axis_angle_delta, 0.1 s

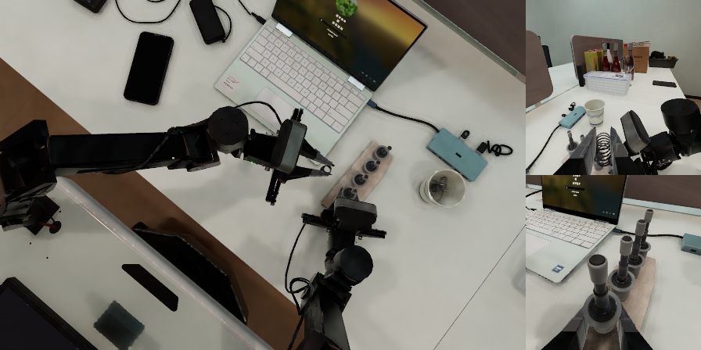R 458 -213 34, 85 41 -34, 44 -90 -1, 26. L 437 -137 207, 36 -93 0, -93 -36 0, 14. Camera 294 -110 889, 10 7 -99, 62 -78 0

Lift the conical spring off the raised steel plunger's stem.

right position: 0.3 0.0 -0.7; rotation: 0.03 -1.00 -0.07 0.6; gripper: 0.0
left gripper: 0.7
